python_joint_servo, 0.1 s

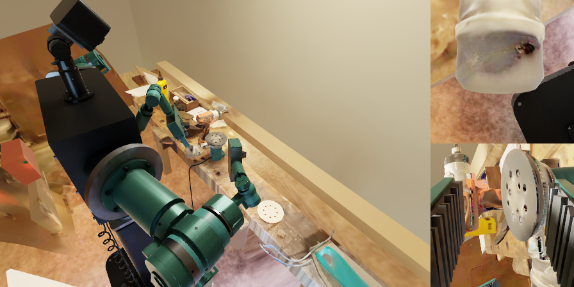R joints -92 107 96 -110 43 64 28, 433 -3 211, 48 81 -33, -17 -28 -95, 33. L joints 64 113 -66 -117 18 129 -7, 320 215 167, 32 -15 -94, -41 -91 1, 80. Camera -57 -586 894, 43 62 -65, 82 -57 0
right.servo_j([-1.609, 1.871, 1.678, -1.914, 0.759, 1.117, 0.487])
right.gripper.move(0.033)
left.servo_j([1.111, 1.970, -1.145, -2.042, 0.320, 2.245, -0.130])
left.gripper.move(0.080)

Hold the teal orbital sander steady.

right.servo_j([-1.612, 1.874, 1.676, -1.916, 0.749, 1.118, 0.487])
left.servo_j([1.123, 1.969, -1.139, -2.046, 0.326, 2.242, -0.133])
